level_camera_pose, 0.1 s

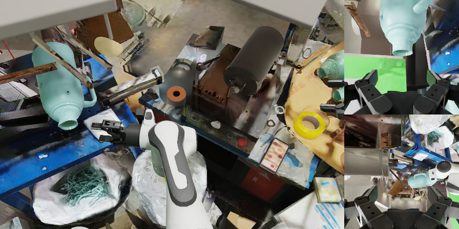R 433 641 459, -75 52 41, -48 0 -88, 85. L -250 826 441, -99 8 13, 9 100 3, 85. Camera 1147, 0 85 53, 100 0 0
R608660365425552541452500412085 L438706360401508513509600503085

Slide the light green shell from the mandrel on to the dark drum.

L432707362
